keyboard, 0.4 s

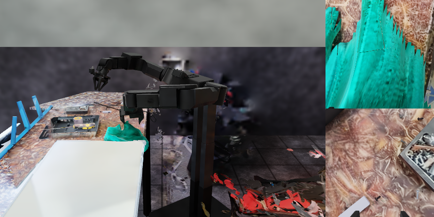R -408 551 1872, -29 87 -40, -80 1 60, 29. L -157 612 1467, -4 93 37, 98 -3 17, 71. Base. Camera 709, 0 34 94, 100 0 0

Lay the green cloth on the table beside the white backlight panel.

L> d3 r68 s9 i6 j2 z2
